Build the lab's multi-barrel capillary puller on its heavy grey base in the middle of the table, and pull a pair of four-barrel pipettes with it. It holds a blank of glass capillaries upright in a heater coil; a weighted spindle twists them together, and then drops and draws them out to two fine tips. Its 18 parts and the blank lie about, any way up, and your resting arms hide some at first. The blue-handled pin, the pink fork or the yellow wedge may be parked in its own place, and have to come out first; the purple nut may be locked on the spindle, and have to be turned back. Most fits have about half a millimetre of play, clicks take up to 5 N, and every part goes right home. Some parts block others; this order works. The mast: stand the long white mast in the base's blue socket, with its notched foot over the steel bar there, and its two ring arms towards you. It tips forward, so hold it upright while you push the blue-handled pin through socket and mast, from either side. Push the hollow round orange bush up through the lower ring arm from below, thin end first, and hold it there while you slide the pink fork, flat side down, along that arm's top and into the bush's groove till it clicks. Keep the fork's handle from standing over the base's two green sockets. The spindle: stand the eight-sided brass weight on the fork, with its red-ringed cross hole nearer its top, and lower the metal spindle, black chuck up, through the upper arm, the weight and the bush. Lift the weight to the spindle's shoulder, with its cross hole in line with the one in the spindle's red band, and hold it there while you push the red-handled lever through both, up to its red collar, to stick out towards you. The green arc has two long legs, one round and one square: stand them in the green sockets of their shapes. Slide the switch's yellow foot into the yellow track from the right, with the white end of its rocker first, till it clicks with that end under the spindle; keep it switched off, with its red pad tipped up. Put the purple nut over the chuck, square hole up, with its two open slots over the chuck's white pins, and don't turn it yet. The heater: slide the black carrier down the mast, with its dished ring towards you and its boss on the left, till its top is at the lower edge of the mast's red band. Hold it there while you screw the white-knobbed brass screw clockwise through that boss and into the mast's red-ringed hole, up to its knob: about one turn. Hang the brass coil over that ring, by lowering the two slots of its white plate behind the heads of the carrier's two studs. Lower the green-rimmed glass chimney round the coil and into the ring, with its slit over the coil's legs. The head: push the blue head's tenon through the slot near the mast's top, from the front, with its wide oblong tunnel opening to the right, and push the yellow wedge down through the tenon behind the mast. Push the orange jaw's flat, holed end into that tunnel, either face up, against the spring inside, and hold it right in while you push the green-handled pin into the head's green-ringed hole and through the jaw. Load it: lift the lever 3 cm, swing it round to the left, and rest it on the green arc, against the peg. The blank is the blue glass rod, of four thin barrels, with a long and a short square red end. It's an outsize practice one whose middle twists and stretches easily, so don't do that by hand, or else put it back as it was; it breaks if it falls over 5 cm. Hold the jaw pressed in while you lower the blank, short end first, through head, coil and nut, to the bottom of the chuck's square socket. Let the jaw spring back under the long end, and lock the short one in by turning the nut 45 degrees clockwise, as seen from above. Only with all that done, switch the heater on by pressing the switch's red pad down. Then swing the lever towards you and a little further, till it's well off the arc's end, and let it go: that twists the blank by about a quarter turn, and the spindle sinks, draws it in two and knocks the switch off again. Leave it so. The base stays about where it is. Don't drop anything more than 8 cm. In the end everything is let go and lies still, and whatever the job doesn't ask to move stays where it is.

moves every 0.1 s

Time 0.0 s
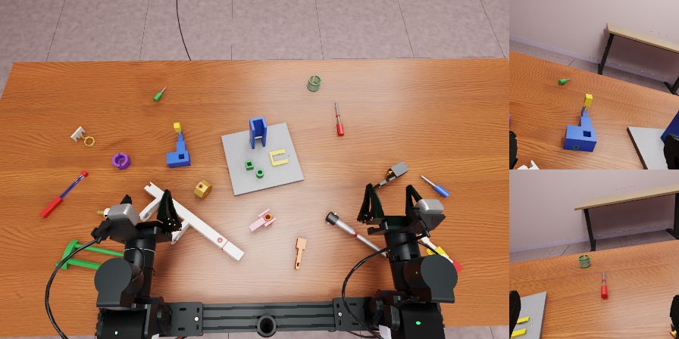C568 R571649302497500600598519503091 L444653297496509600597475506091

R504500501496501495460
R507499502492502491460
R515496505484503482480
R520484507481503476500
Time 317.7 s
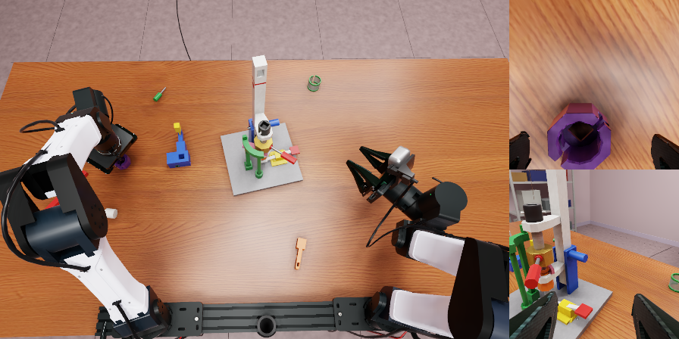C568 R556653320430500572572501570047 L405694337481597517552495585076

L501527493495499502500
L502516492496499502500
L501507493497499502500
L501505494497499502500
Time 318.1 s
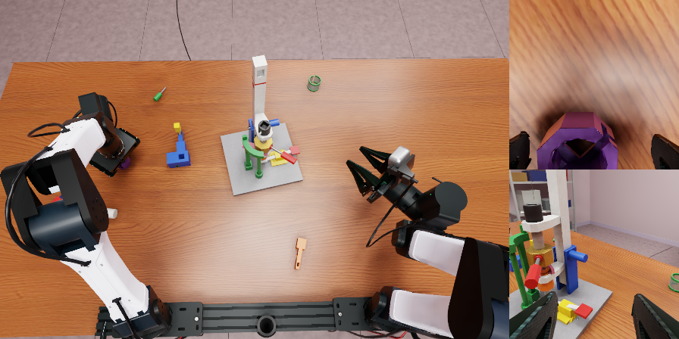C568 R556653320430500572572501570047 L405698337481597516552496585076

L501505493497499502500
L501505493497499502500
L501505493497499502500
L501505493497499502500
L501505493497499502500
L501503495497499502500
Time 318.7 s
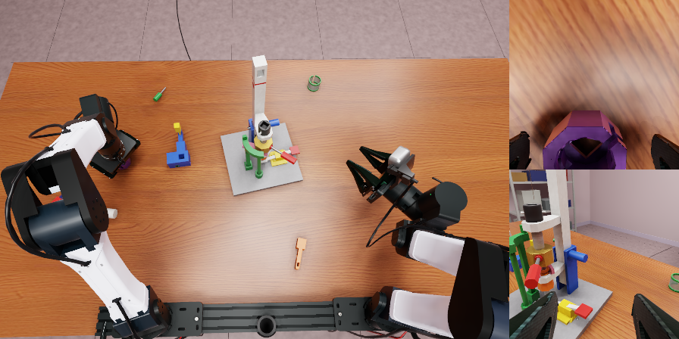C568 R556653320430500572572501570047 L405699336480597514551498586076

L501502497
L500501498
L501502499
L502501499
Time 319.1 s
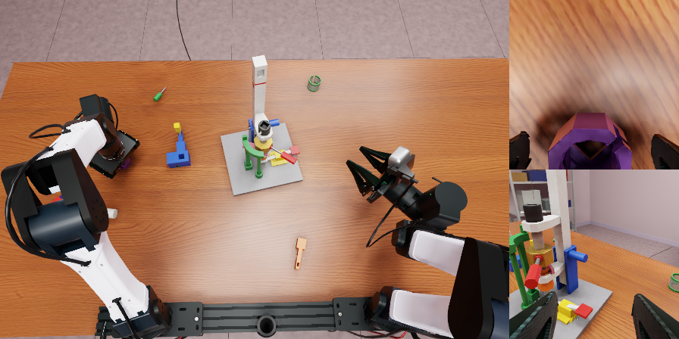C568 R556653320430500572572501570047 L405699335479597514551499586076

L502501499
L502502499
L502502499
L502502499
L502502499
L502502499
L502501499
L502500500
L502499501
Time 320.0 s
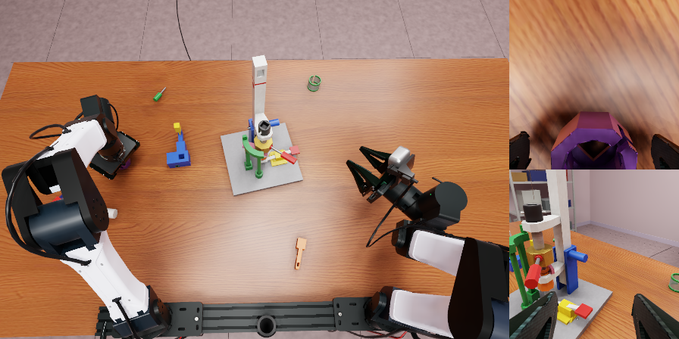C568 R556653320430500572572501570047 L405699335479597512550500586076

L502499501
L502499501
L501499502
hold
L501499502
L501499502501500500460
L501499502501500500460
L501499501500501500460
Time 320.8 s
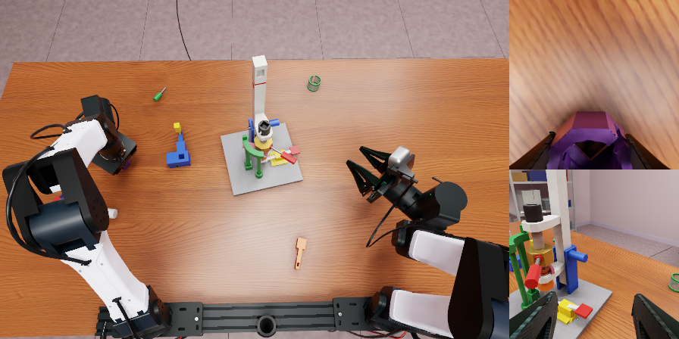C568 R556653320430500572572501570047 L405699335479597512550500586041

L501499501500501500460
L501499501500501500460
L501499501500501500460
L501499501
L501499502
L500499502
L500499502
L500499502
L500499502
L500499502
L500499502
L500499502
L500499502
L500499502
L500499502
L500499502
L500499502
L500499502
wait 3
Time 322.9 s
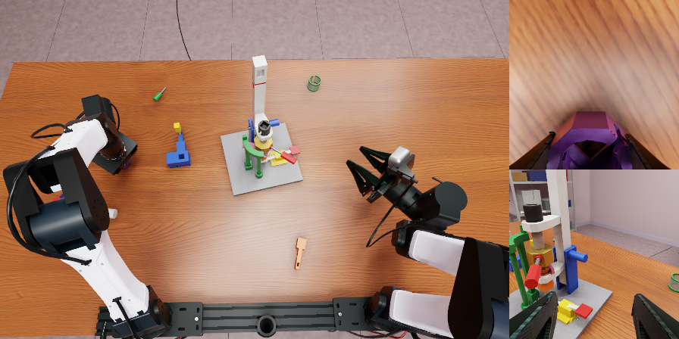C568 R556653320430500572572501570047 L405699335479597512551500586041

R497496504496498504516 L499489501
R493491509492496507516 L499478500
R487480516485493512507 L502466507505501500490
R480468521482490515500 L504456513509502501490
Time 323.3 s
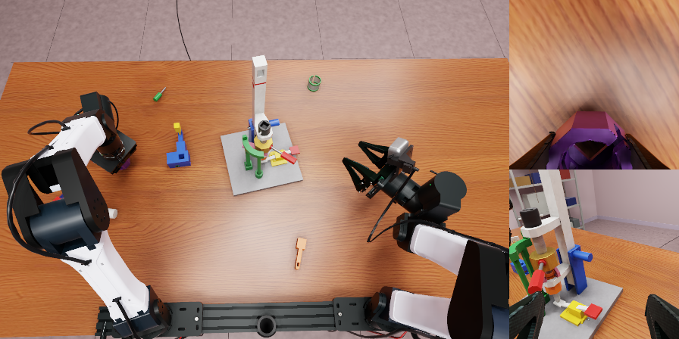C568 R554652324428504569569517571062 L406697334480598510551502586041

R471453520477487519500 L515448529518508502490
R465445517472485522500 L525442543527513502490
R458435508468485523500 L539439550533519501490
R455429500465485523500 L549442543533522500490
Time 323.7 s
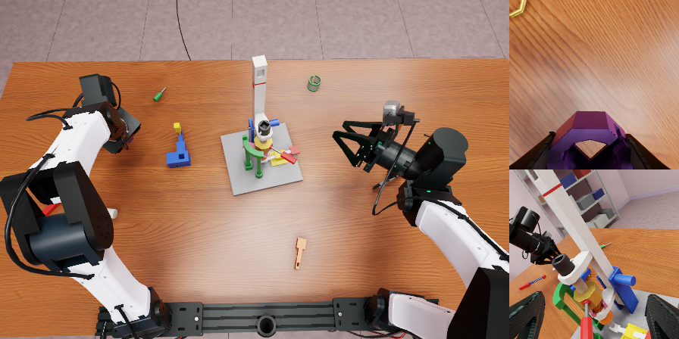C568 R543637329418509556551555566062 L413681350479589540563481575041

R454423488463485522500 L557442533531525500490
R454420479463485521500 L560440528531526500490
R457422468463486518500 L562435519531526501490
R460425460463487516500 L563431513532526501490
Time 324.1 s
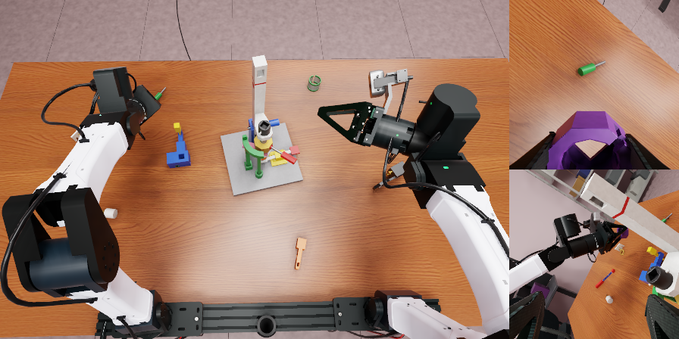C568 R528615323409513539529587540062 L432662363492567574580460545041

R467434457468489513500 L564430502531526502490
R473440457473490511500 L563429496531526503490
R481454463478492508500 L562430486531526504490
R485464469483493506500 L561430479531525504490
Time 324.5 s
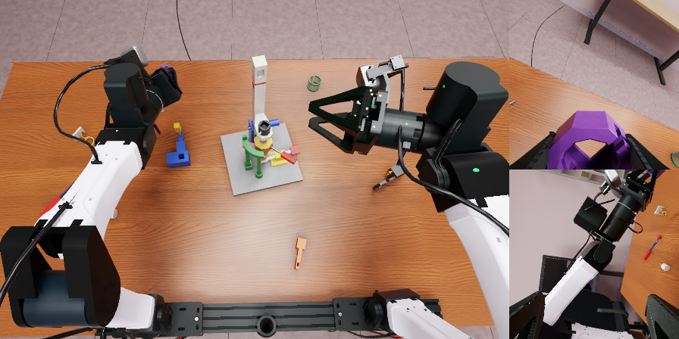C568 R520598311405514527518598513062 L451638366512534593588453506041

R491476480490495504500 L559432469530525505490
R494484487496497503500 L558433462531524505490
R496489492499498502500 L557440455529523505490
R497491493 L557448450527523505490
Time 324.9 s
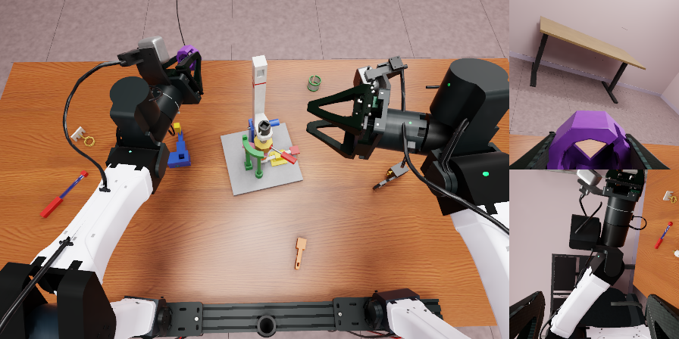C568 R519595308404513525515599506062 L470616357533501594587461470041

R497492494 L555462448523522505490
R497492494502498501500 L552471448520522504490
R497492494502498501500 L549478446518521504490
R497492494502498501500 L546480444517520503490
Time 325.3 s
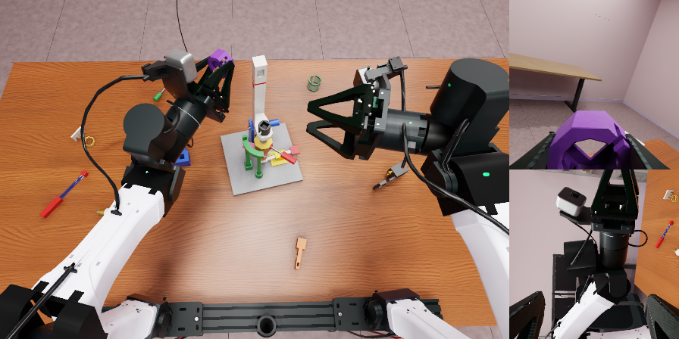C568 R519595308404513525515599505062 L488605344553482583578473444041

R497493495502498501500 L544479437519520503490
R497493495503497500500 L542478432521521502490
R497493495503497500500 L536481432520520502490
R497492495503497500500 L531486434518519502490
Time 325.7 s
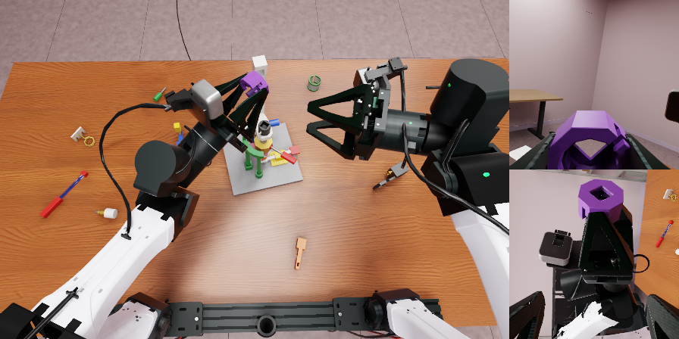C568 R519595308404513525515599505062 L503597325569466564564488424041

R497492495503497501500 L522491444515515502490
R497492495503498501500 L516493452513513501490
R497492495503498501500 L507497468508508501490
R497493495503498501500 L502500480505505501490
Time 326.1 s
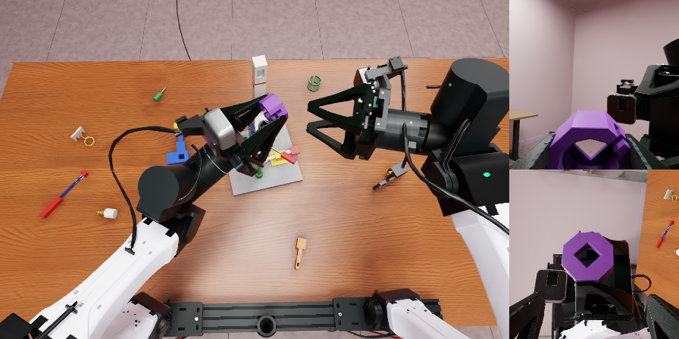C568 R519595308404513525515599505062 L509595314576459551555497417041

R497493495502498500500 L499501487503502501490
R497494495502498500500 L498501488502502501490
R497494495502498500500 L498501489
R497493495503497500500 L497501490
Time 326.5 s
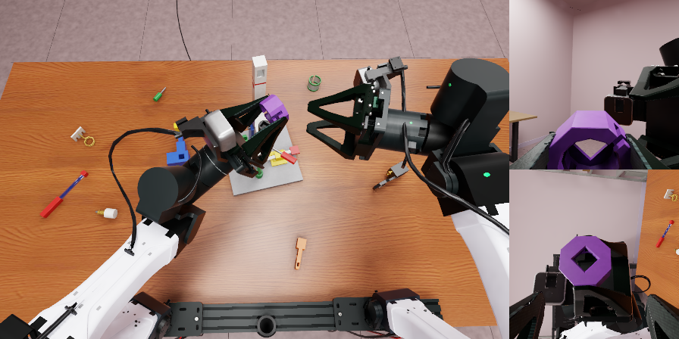C568 R519595308404513525515599505062 L509594313576459550555498416041

R497493495503497500500 L497502490
R497493495503498501500 L497502490
R497492496504498501500 L497502491
R497493496503498501500 L497502491
